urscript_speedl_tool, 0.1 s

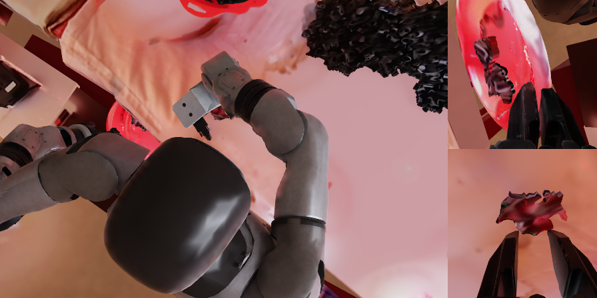R 2 1057 286, 4 100 5, -57 -2 82, 25. L -196 1120 222, 54 82 19, -71 57 -42, 2. Camera 1072, 0 98 18, 100 0 0

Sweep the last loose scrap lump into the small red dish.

speedl(in_tool([0.042, 0.002, -0.002, 0.00, 0.17, 0.06]), a=5) # right
rq_move(179) # right
speedl(in_tool([0.000, 0.000, 0.000, 0.00, 0.00, 0.00]), a=5) # left
rq_move(255) # left
